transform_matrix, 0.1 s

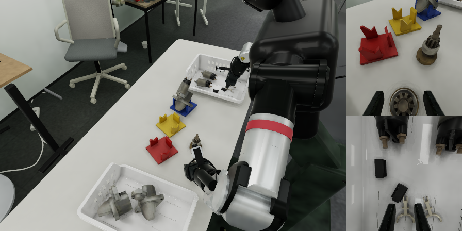R 215 -423 46, 25 3 -97, 12 -99 0, 26. L 179 222 81, 57 -54 -61, -69 -72 -1, 56. Camera 41 691 913, 31 -61 -73, -89 -45 0
right matrix: 0.961 0.116 0.252 0.215 0.112 -0.993 0.031 -0.423 0.254 -0.001 -0.967 0.046; gripper: 0.026
left matrix: 0.441 -0.691 0.573 0.179 -0.426 -0.723 -0.543 0.222 0.790 -0.005 -0.613 0.081; gripper: 0.056

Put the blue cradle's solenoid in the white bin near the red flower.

right matrix: 0.961 0.117 0.253 0.215 0.112 -0.993 0.031 -0.423 0.255 -0.002 -0.967 0.051
left matrix: 0.444 -0.691 0.571 0.176 -0.427 -0.723 -0.543 0.224 0.788 -0.003 -0.616 0.085
